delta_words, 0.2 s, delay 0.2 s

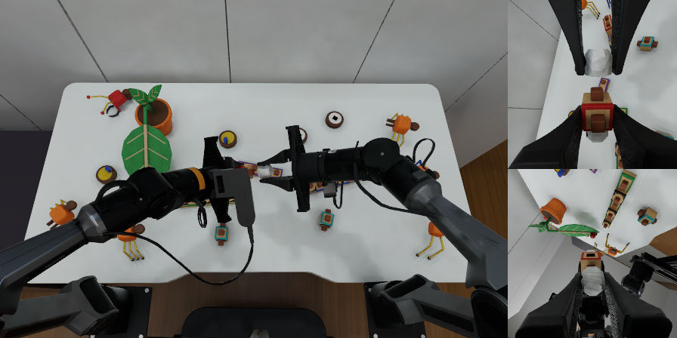R 32 607 244, -84 53 13, 15 46 -88, 26. L -25 629 247, 52 72 46, 15 46 -88, 31. Camera 854, 1 93 38, 100 -1 0

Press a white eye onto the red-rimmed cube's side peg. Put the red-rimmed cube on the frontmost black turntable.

R left 9 tipaway 0 close 26 L right 0 tipaway 0 close 31
